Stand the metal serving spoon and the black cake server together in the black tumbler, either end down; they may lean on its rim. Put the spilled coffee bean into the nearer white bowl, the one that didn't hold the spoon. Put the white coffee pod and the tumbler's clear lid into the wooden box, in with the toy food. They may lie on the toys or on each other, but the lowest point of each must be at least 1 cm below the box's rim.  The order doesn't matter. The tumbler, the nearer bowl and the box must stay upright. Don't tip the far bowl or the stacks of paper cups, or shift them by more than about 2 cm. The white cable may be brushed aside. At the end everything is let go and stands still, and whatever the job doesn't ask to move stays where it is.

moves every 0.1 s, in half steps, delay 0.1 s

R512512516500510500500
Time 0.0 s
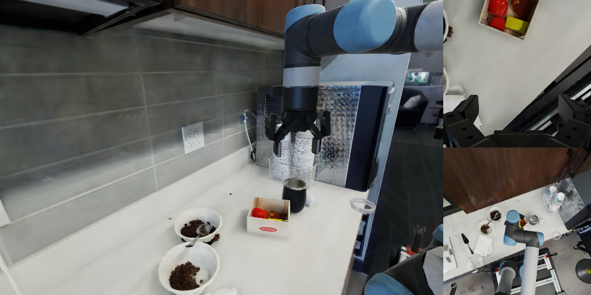C518 R545547372501600498600499508085

R524524535497518501500
R543544562495536501493
R554556578493544500493
R566570594493554500481
R568574597492554502488
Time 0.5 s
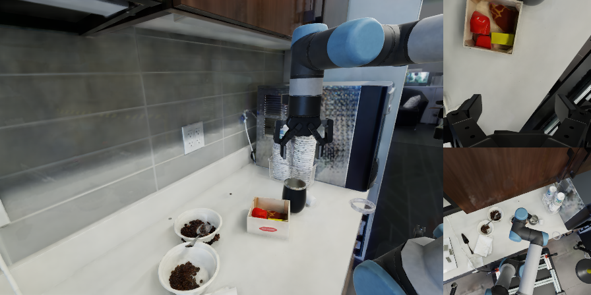C518 R554556386499600495598500481077

R568578597492556502488
R567578596494556503500
R565582595494554503500
R566586594493552505500
R562590592493550505500
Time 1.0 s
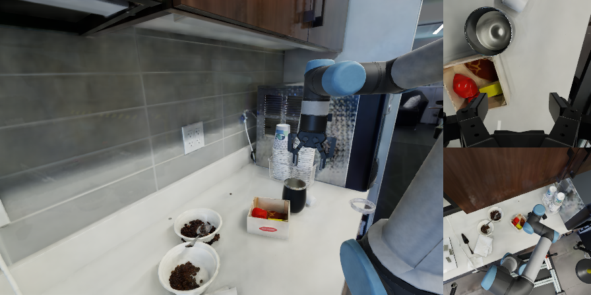C518 R570573410494599492581500442066

R561592591493550505500
R557594589494550506500
R557594589494548506500
R548586576495540504500
R539578564495534504500
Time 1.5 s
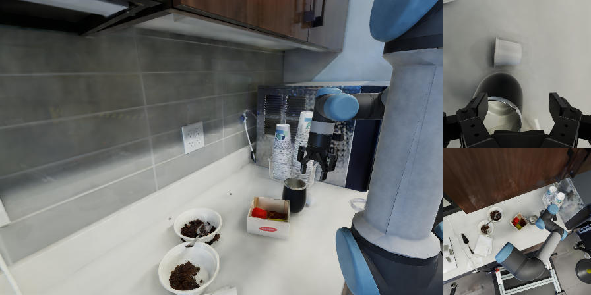C518 R583593431486599492553500416066

R519562534496520502500
R506552513499510502500
R498530499
R499516497
R499504497
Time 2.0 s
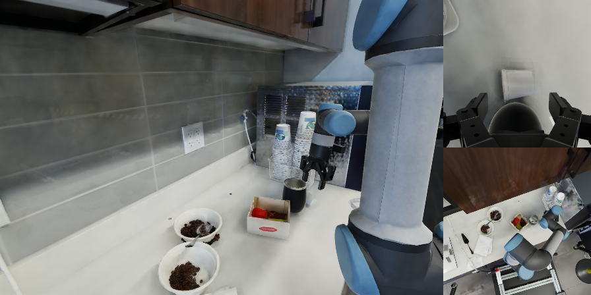C518 R585603435485599493546500411066

R499502495
R499502495
R499502497
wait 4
R497520498
R494538499500498500500
R489564498500496500500
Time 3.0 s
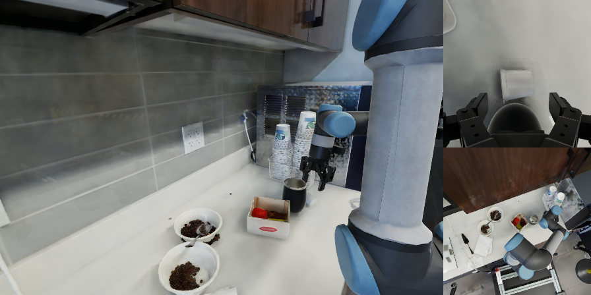C518 R585606435485599492546500411066

R487574499500494500500
R488568497
R490554497
R495528497500498500460
R498512496500498500460
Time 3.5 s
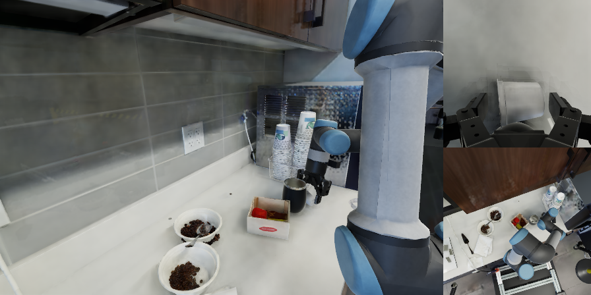C518 R583619435485598492548500412065

R500500500500500500460
R500500500500500500460
R500502500498500499460
R501502498500500500460
R500502500500500500460
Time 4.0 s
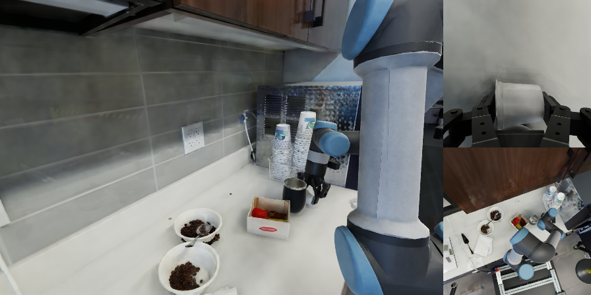C518 R583619435485599492548500413044

hold
hold
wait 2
R505476499
R510452499
R526416478505494491490
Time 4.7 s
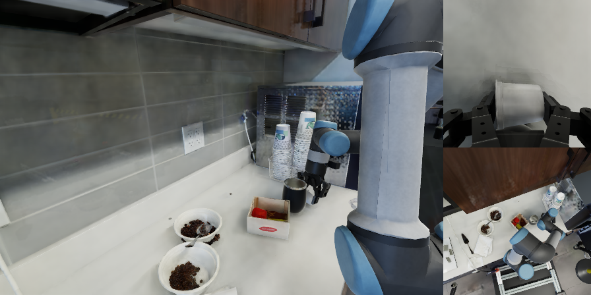C518 R583615434485598491549500413044

R537398459510488483490
R530390441512484479490
R512396435513482482490
R468412424511478485490
R436422415508474486490
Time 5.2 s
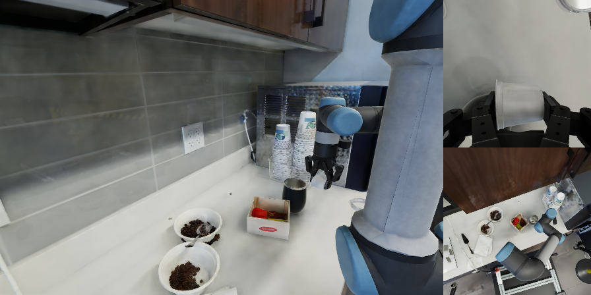C518 R587593421498600499559500419044

R400446417506474490490
R387460423506474490490
R378494450508476491490
R377516473510478490490
R386548506512480491490
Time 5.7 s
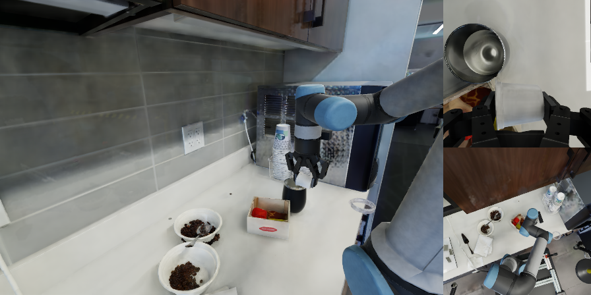C518 R561587407506600505574499433044

R390560522514482492490
R418558526511488493490
R437542521510492494490
R470520512504496498490
R486506508
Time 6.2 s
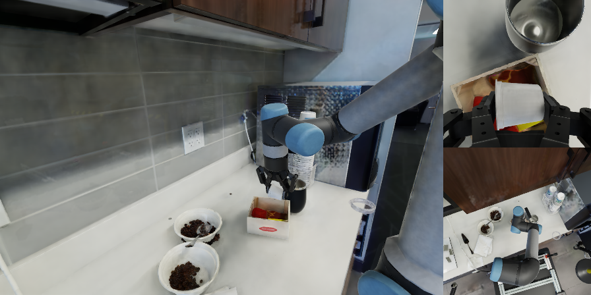C518 R543598411511599513580499440044

R498498503
R500498504
R500498504
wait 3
R500518500
R500536500
R502562501500502500490
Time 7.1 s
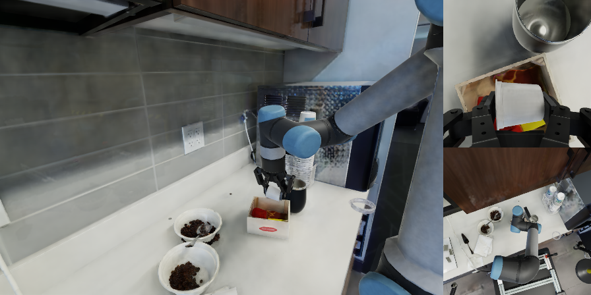C518 R543600412510599513580500440044

R502572501
R503566499
R501550498
R502526497500502500514
R502512497500502500512
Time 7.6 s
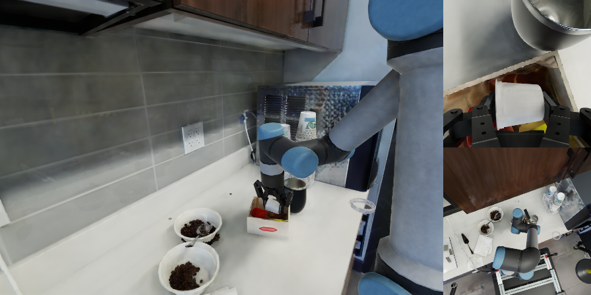C518 R543612412510599514580500439044

R502502497500500500512
R502502497500500500508
R502502497
hold
hold
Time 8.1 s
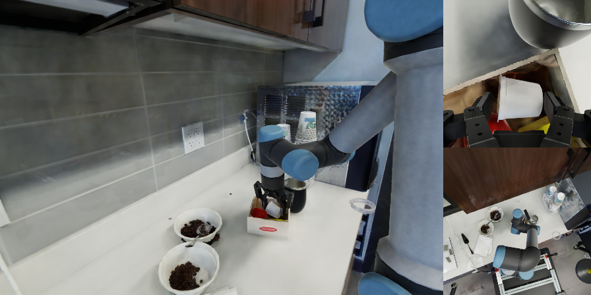C518 R543613412510599514579500439056

hold
R500476500
R500450500
R508424502
R517414503500504500500
R551420508498514503512
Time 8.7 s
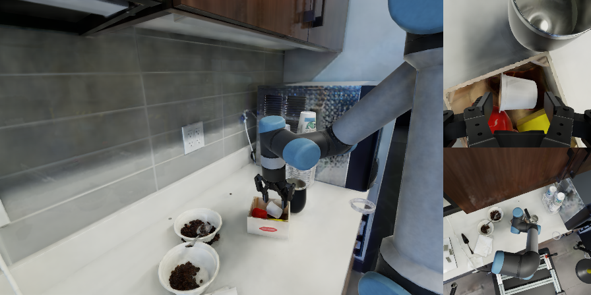C518 R545602412511599513579500439056

R578432513497524505512
R612444519495530509529
R624448517495534509518
R637470519495534509517
R641490517496534507505
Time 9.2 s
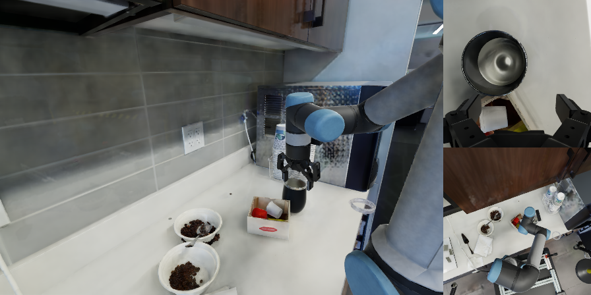C518 R569589415507599508563502422085

R642514518494530506500
R642524518494530506500
R638538517494528506500
R638544517496526507500
R634550515496526507500
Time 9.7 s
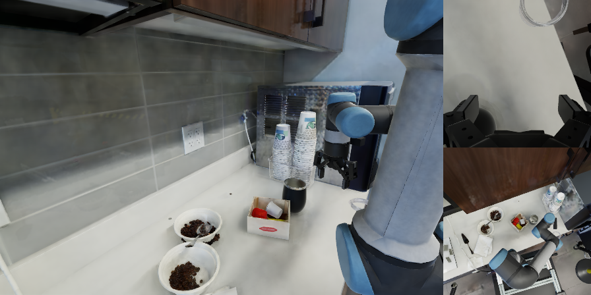C518 R602595419504600503542501409085

R634550515496526507500
R612550514497522505500
R591550514497516505500
R551550508498508503500
R525548505
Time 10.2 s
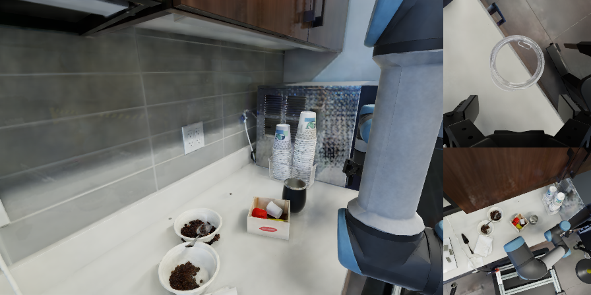C518 R626606422500600500528500404085

R503530502
R501512503
hold
hold
R504504500500514500500
R509506501500526500500
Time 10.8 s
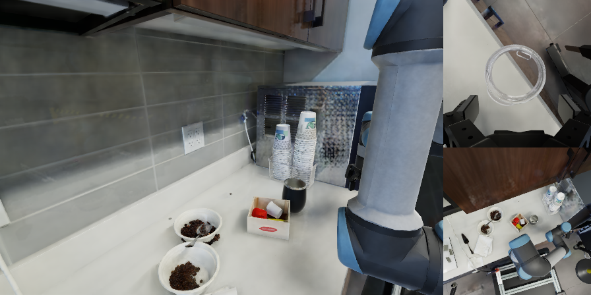C518 R626610422500600500526500404085

R516508500500546500500
R521510500500556500500
R525514501500570500500
R528516500500576500500
R523520500500574500500
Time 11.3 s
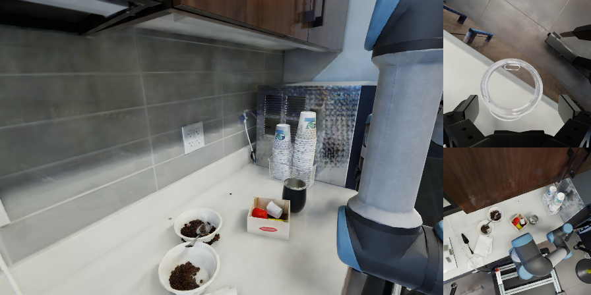C518 R631612422500600500480500402085

R519520499500568500500
R509522501500550500500
R504522500500538500500
R501516498500518500500
R499508497497508501500
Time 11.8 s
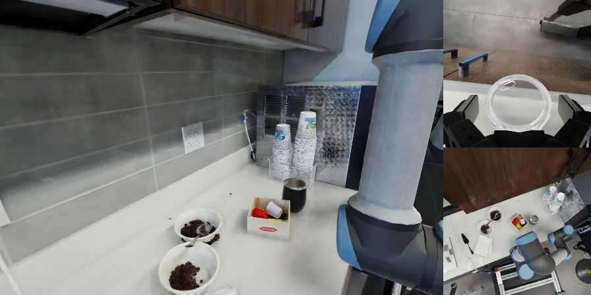C518 R633616423500600501444501417085

hold
hold
hold
hold
R495516504
R491530508
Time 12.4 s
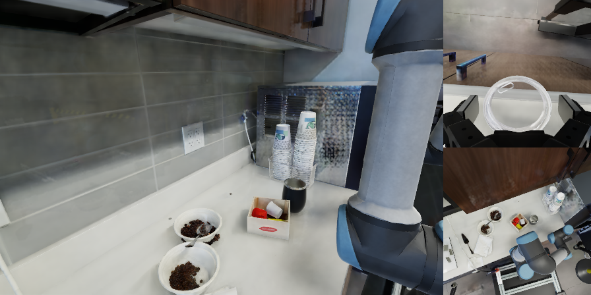C518 R633617422500600499444499417085

R484532512
R481524512
R486512508
R494506506
R501498503
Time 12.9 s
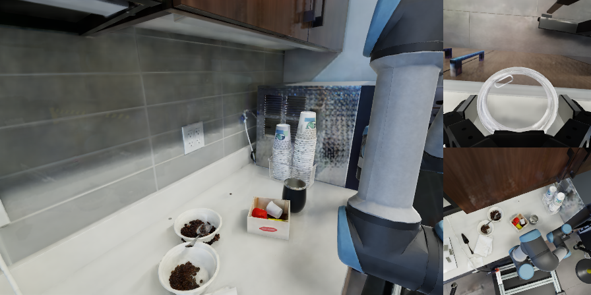C518 R630622424500600499444499417085

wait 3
R500498500503500499495
R500498500503500499495
R500496500500500500492
R500494500
R483478506500500500460
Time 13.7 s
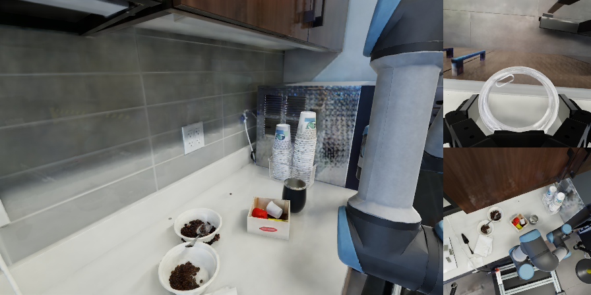C518 R630622424500600499444499417079

R468462511501498498460
R441452494499480497460
R426452471499460495460
R404452442498434492490
R393450426499420490490
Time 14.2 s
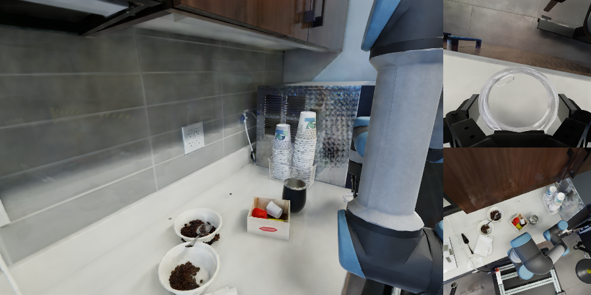C518 R617612421503600499463500407079

R382450416499412490490
R380452419500412488490
R373458429502410489490
R367462439503410488490
R358468457504410489490
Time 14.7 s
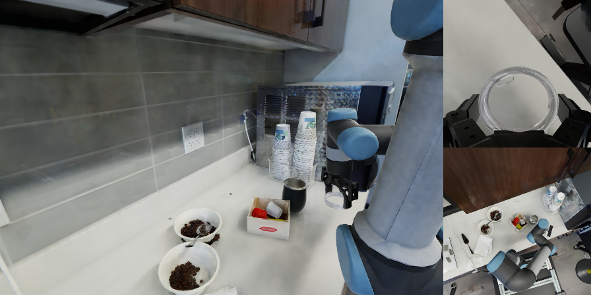C518 R589601404511599504533500406079

R354474469506412490490
R352484488508414491490
R349488501509418492490
R354492513509424492490
R360492514508428493490
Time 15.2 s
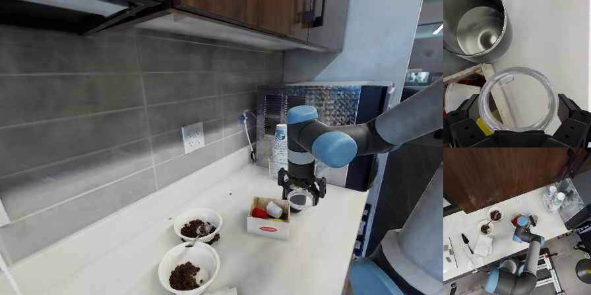C518 R555597402511598518585500447079

R391494513506442497490
R416496509505456499490
R459498506503478499490
R482500503503490499490
hold
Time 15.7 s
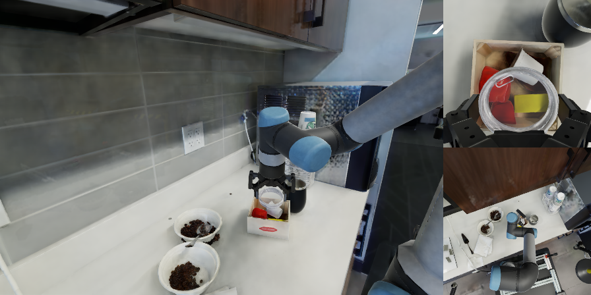C518 R538596404507597525597499476079

hold
hold
hold
R501526498
R502550497
R502564497
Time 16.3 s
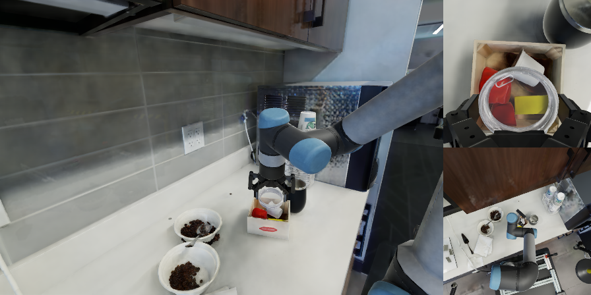C518 R538600404506596525597500476079

R501558498
R501534498500500500514
R501514498500500500506
R501500498500500500506
hold
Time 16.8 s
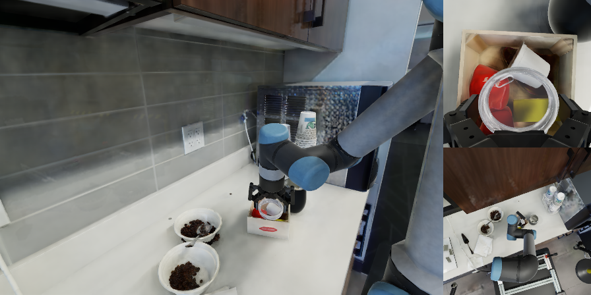C518 R538607404506596526597500476085

hold
hold
hold
R500480500
R500458500
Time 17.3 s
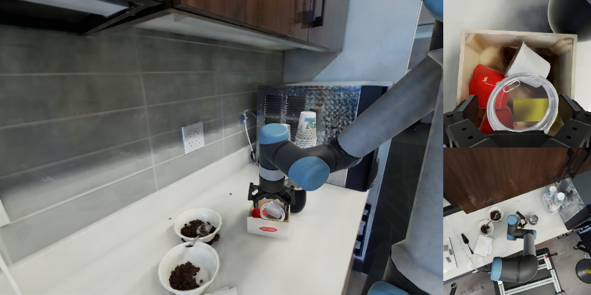C518 R538606403507597525597500476085

R486446492
R471452483
R438466467498498499488
R416476454499496497488
R393482441499496497479
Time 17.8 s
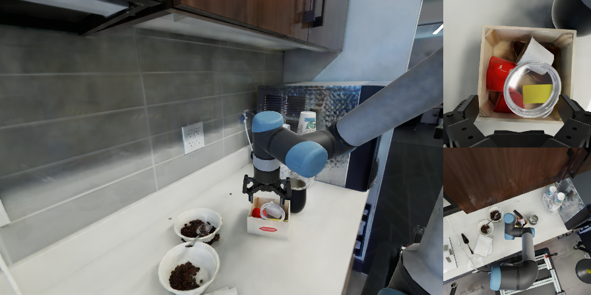C518 R529597398507597524597499477073

R385482436500496496490
R380482433499496497481
R380482433499494497489
R381482431499496497480
R381482431500496496489
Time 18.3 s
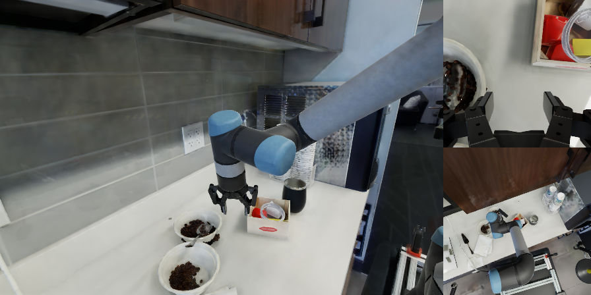C518 R503593382509597524598496481053

R382484432500496496475
R387486437499494497484
R406492448499496497485
R423500458
R456516479
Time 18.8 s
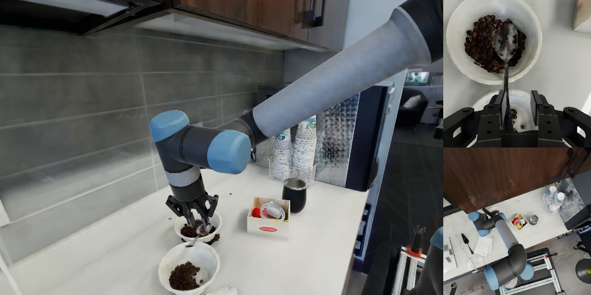C518 R479591369511596524598493484028

R480528495
R497522505
R498510503
hold
hold
